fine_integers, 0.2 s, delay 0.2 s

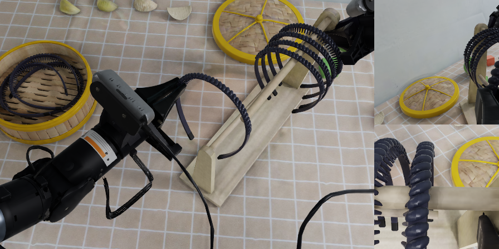R 544 -187 194, 42 67 -62, 86 -52 2, 11. L 353 59 256, 80 -59 -5, -59 -78 -21, 5. Camera 6 0 753, 50 6 -86, 12 -99 0
54357,-18736,19423,-21764,-12456,-10698,1131,35260,5877,25621,19029,-8635,19426,482

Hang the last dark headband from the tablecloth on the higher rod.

54343,-18747,19417,-21759,-12464,-10717,632,37487,2872,22189,18661,-9560,20250,0
